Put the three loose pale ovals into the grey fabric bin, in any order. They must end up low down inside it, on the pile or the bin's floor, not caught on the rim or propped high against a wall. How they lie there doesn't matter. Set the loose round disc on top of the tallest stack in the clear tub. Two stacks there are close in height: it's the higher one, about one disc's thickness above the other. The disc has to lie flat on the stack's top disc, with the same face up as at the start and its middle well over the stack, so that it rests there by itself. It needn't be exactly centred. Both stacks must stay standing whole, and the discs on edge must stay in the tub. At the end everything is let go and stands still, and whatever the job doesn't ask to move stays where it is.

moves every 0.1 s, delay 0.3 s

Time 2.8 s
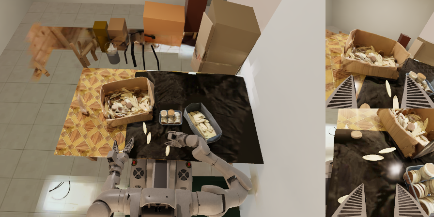C563 R510817351452582532522476595072e600765265 L436786341505538592595469508119e423738177

R502498500506484489500 Le491498501
R501500498505483490495 Le490498501
R500499499505482490495
R502501499505483490495e506480519
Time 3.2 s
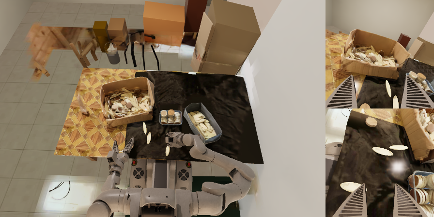C563 R511819349461588527496469595068e604758274 L436786341504538592595469508119e423738177

R501500499505483492500e506479518
R502497505506482493500
R502501501506482492500
R501504498505482492500 Le491498501
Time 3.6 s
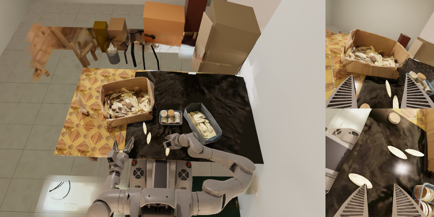C563 R510822345467592522468468589061e606752280 L436786341505538592595469508119e421737178

R500505496504482492500e500486515 Le490497502
R500506496504482491500e499485517
R500500504507483491500
R499502500505485492500 L500515501499504503495
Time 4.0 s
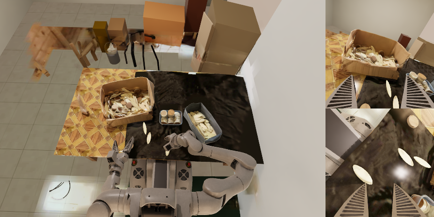C563 R511824343472594519443468575061e607748284 L436786341504538592595469508119e419737178

R499504496503487492500 L501530503498508507495
R500505497503489493500e494487518 L502534505497509508494
R499505496502489493500e493484521 L501533505498509508490
R498499505504489492500 L502535504497510508490
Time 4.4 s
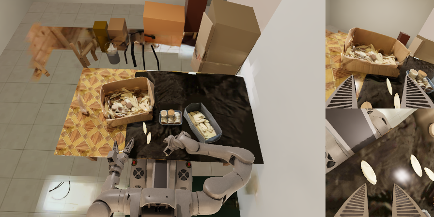C563 R511826342480596519424472558061e605744290 L436791340507539592596472505116e417737179

R499503501503489492500 L501533505497510508500
R499506496501489492500 L501534505498510508491
R500507495500489491500e485484523 L501535505498510509495
R498505498501490492500e485481525 L501530505498509508500
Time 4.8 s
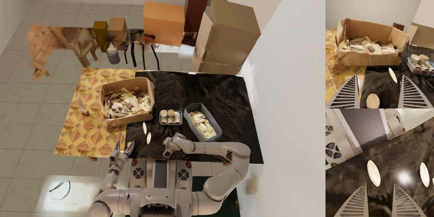C563 R511829340488597519413481545061e602741297 L436805342514544589598482493103e409742185

R496498506502494496500 L502517504499506504500
R497499503501495497500 L502514504499505504490
R500503498500494496500 L501515504499505505495
R501504497499494496500e492481515 L502515503499505504494
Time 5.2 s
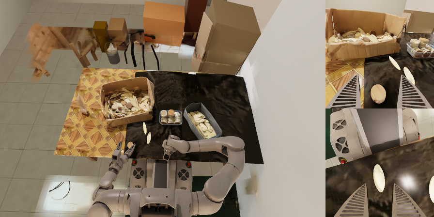C563 R511832337497598518406491533061e597737304 L436818343520549585598492482097e402745191

R501503498499495497500e492478516 L502513502499504503500
R498497507502497498500 L501510503500503503500
R498499504501498499500 L501507503500503502500
R500501501500498499500e494484510 L501505502
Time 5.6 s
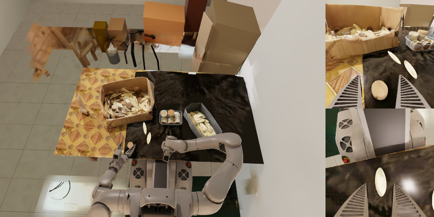C563 R511834335500599516403496526061e594733308 L437824344522551583597496476088e399747195

R501502499e492479512 L501504502500502502500
R498496507501499499500 L501504502500502502500
R499498505501498498500 L501505502
R500501501 L501506502500502502500
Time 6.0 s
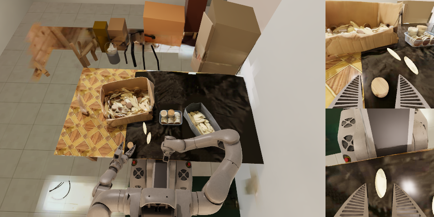C563 R511834335502599516402498522061e592728312 L437828344524552582596498473086e397748197

Re492481509 L501502502
Re493481509 L501499502
R497494509 L501499502
R499498503 L501499502
